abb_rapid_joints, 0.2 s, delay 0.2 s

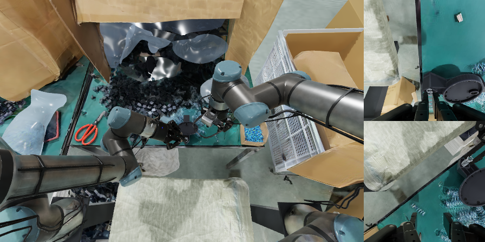R joints 115 -78 112 -116 -87 62, 370 -141 89, -15 -1 -99, 60 79 -9, 46. L joints 31 -63 130 -198 -111 23, 329 -8 60, 0 -71 -71, 100 0 0, 10. Camera 102 -32 742, 42 5 -91, 2 -100 -4
T_ROB_R: MoveAbsJ [114.8,-78.3,111.6,-115.5,-86.8,61.9], vmax, fine, tool0;
T_ROB_R: g_MoveTo 46.1;
T_ROB_L: MoveAbsJ [30.9,-63.0,130.0,-197.8,-111.3,23.2], vmax, fine, tool0;
T_ROB_L: g_MoveTo 10.1;

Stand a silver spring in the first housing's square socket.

T_ROB_R: g_MoveTo 45.8;
T_ROB_L: MoveAbsJ [30.9,-62.5,130.1,-198.2,-111.3,23.2], vmax, fine, tool0;
T_ROB_L: g_MoveTo 0.2;
